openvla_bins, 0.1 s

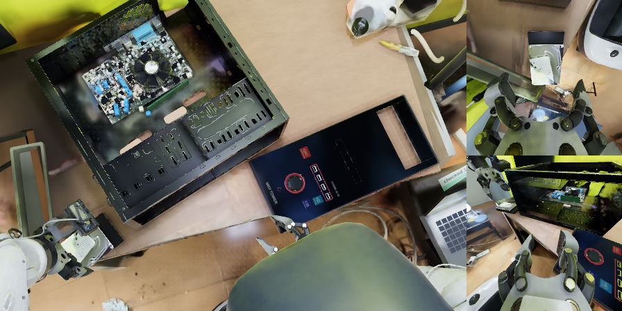R 69 154 1215, -84 -50 21, 54 -83 18, 48. L -342 198 1236, 20 2 98, 63 76 -15, 113. Camera 1330, 0 -20 -98

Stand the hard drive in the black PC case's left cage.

128 129 128 128 128 128 100 129 127 128 129 129 127 236
